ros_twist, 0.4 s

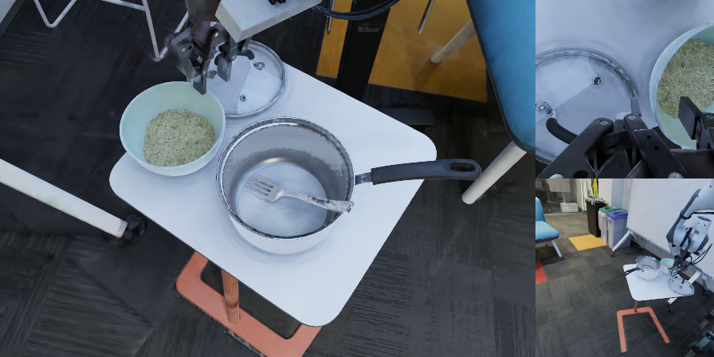R 483 -323 104, 14 -15 -98, 66 -72 21, 37. Camera 886 -256 571, -46 1 -89, 3 100 0

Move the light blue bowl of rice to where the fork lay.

twist: {linear: {x: 0.005, y: -0.007, z: -0.042}, angular: {x: 0.00, y: 0.00, z: 0.00}}
gripper: {position: 0.038}
